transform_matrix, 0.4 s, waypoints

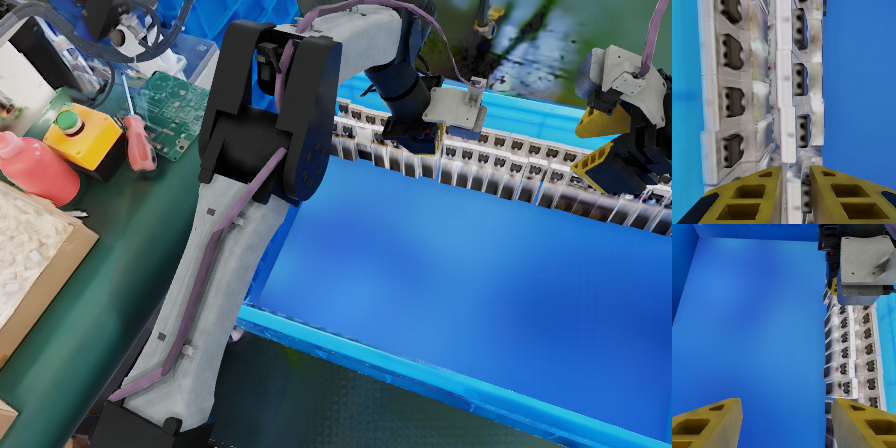R 422 -85 251, 0 71 -71, 100 -1 -1, 46. L 519 93 87, 5 -37 -93, -99 7 -8, 14. Camera 56 14 745, 40 25 -88, 28 -95 -14
right matrix: 0.011 1.000 -0.003 0.422 0.708 -0.006 0.706 -0.085 0.706 -0.010 -0.708 0.251; gripper: 0.046
left matrix: -0.089 -0.995 0.046 0.519 -0.928 0.066 -0.367 0.093 0.362 -0.076 -0.929 0.087; gripper: 0.014

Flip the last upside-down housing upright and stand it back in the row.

right matrix: 0.007 1.000 0.000 0.422 0.708 -0.005 0.706 -0.085 0.706 -0.005 -0.708 0.251
left matrix: -0.089 -0.995 0.041 0.518 -0.927 0.068 -0.369 0.093 0.365 -0.071 -0.928 0.088; gripper: 0.032
